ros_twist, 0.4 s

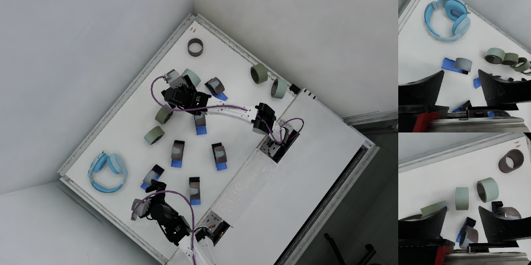R 524 -155 155, 68 -21 -70, -29 -96 1, 87. L 344 278 164, 86 12 -50, 32 -89 32, 91. Camera 292 -6 1184, 4 -6 -100, -78 -62 1

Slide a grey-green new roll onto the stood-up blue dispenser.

right_twist: {linear: {x: 0.000, y: 0.000, z: 0.000}, angular: {x: 0.00, y: 0.00, z: 0.00}}
right_gripper: {position: 0.086}
left_twist: {linear: {x: 0.033, y: 0.047, z: 0.025}, angular: {x: -0.41, y: 0.40, z: 0.37}}
left_gripper: {position: 0.092}
